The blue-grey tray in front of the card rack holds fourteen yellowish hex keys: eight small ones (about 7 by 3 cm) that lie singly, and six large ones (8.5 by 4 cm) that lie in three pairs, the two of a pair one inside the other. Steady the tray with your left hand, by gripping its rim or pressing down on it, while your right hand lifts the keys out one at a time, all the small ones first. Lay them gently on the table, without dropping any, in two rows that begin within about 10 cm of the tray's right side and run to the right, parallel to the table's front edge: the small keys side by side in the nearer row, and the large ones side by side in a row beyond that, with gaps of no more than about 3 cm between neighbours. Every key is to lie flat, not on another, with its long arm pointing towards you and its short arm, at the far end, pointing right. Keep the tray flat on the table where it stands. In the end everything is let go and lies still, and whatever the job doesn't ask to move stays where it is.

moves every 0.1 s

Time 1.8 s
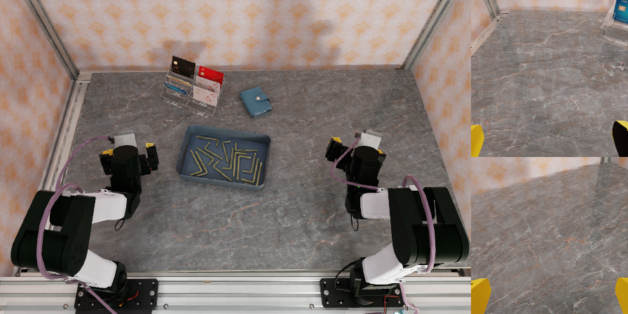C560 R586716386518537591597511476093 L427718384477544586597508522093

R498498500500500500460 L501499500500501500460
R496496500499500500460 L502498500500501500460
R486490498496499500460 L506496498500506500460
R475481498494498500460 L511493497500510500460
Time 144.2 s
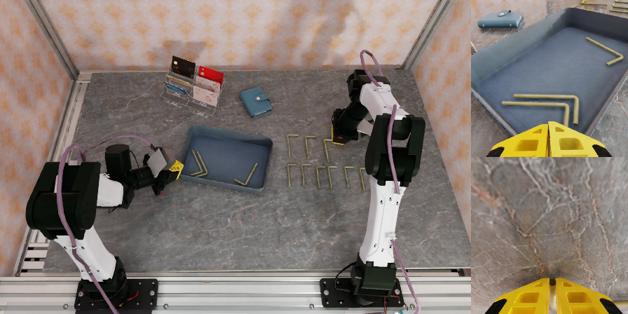C560 R580737402482598499492498400004 L465725372580536548549507413000

R499502502 L496519492490497502500
R499502502 L496519491490497502500
R499502502 L496519492490497503500
R499502502 L496519492490497503500
R499502502 L496519492490497502500
R499502502 L496519492490497502500
R499502502 L496519492490497502500
R499502502 L496519492490497503500
R499494501501500500514 L496519492490497503500
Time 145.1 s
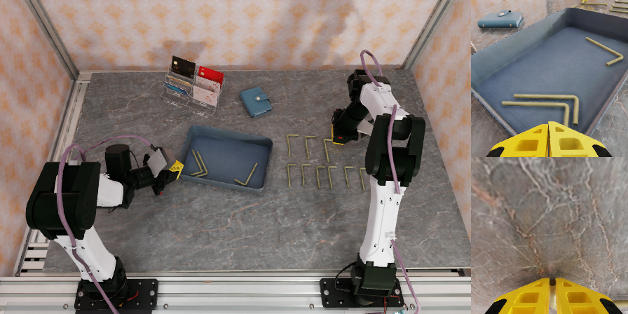C560 R580737402482598499492498400005 L465725372580536548549507413000

R499487500500500500506 L496519492490497502500
R500476501501500500507 L496519491490497502500
R500465503 L496519492490497502500
R499438493497499500509 L496519492490497503500
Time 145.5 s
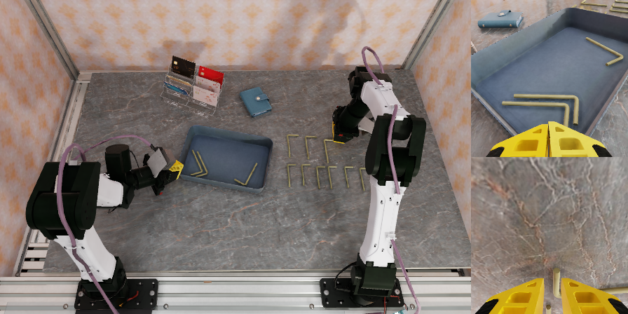C560 R580733403482598500492498400014 L465725372580536548549507413000

R498415482493498500508 L496519492490497503500
R496423486498490500505 L496519492490497502500
R493448488501483499500 L496519491490497502500
R488479484501474498500 L496519492490497502500
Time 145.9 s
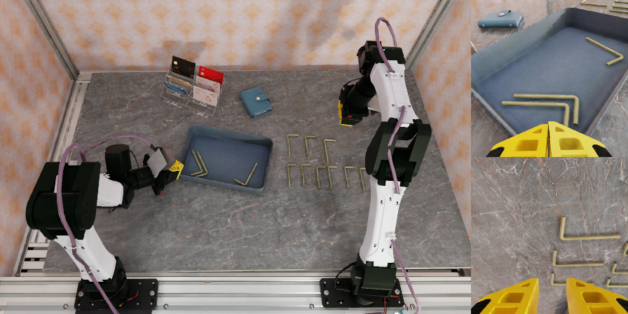C560 R580713405482598503499503400020 L465725372580536548549507413000

R485489487504467497500 L496519492490497503500
R478490487508456497500 L496519492490497503500
R472488486511447496500 L496519492490497503500
R468479488516438496500 L496519492490497502500
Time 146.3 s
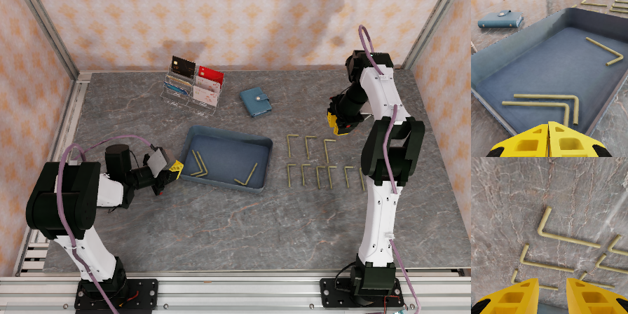C560 R575719400481598493531499405020 L465725372580536548549507413000

R466469490521431497500 L496519491490497502500
R465465490523425497500 L496519491490497502500
R464467489522421497500 L496519492490497502500
R463472488520418497500 L496519492490497503500
